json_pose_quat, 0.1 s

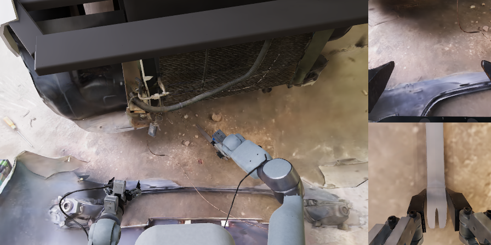R 619 -206 26, 30 3 -95, 64 -75 17, 24. L 428 224 230, 81 -10 -58, -15 -99 -3, 101. Camera 28 5 1472, 47 -2 -88, -3 -100 0
{"right": {"position": [0.619, -0.206, 0.026], "rotation": [0.038, 0.924, 0.350, 0.149], "gripper": 0.024}, "left": {"position": [0.428, 0.224, 0.230], "rotation": [0.020, 0.885, -0.071, 0.459], "gripper": 0.101}}

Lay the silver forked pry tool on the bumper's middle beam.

{"right": {"position": [0.640, -0.206, 0.027], "rotation": [0.064, 0.871, 0.461, 0.157], "gripper": 0.000}}
